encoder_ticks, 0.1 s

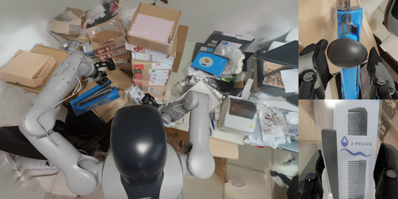R joints -166 78 109 -97 33 14 -56, 468 -15 122, 67 68 -29, 72 -70 0, 70. L joints 129 60 -131 -75 -30 -45 -58, 506 197 374, 9 -24 -97, -94 -35 0, 49. Camera 24 -40 1273, 35 -2 -94, -9 -100 -1
157,2936,3286,944,2423,2202,1408,70,3520,2729,561,1193,1704,1541,1390,49

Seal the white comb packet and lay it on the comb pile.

176,2933,3281,920,2425,2204,1404,55,3517,2664,517,1178,1718,1531,1373,30
